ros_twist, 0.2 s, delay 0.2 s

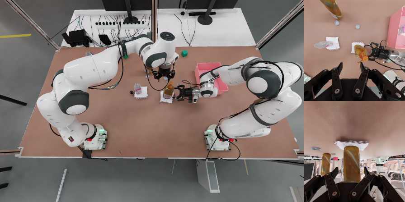R 345 -160 102, 13 93 -34, -99 13 0, 89. L 341 -58 330, -4 -3 -100, 0 -100 3, 65. Camera -96 14 1051, 36 1 -93, 0 -100 -1

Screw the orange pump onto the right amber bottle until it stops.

right_twist: {linear: {x: 0.000, y: 0.000, z: 0.000}, angular: {x: 0.00, y: 0.00, z: 0.00}}
right_gripper: {position: 0.089}
left_twist: {linear: {x: -0.001, y: -0.049, z: -0.016}, angular: {x: 0.00, y: 0.01, z: -0.65}}
left_gripper: {position: 0.065}
